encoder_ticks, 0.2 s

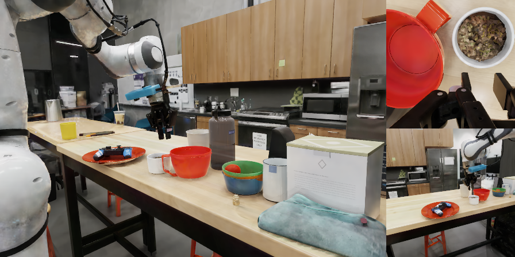R joints -15 -2 25 -115 -7 111 19, 534 67 120, -2 -13 -99, 11 98 -13, 32. Camera -180 -481 282, 85 51 -15, 51 -86 -4
1880,2022,2329,737,1970,3313,2266,32

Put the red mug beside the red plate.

1870,1982,2312,692,1979,3334,2202,32
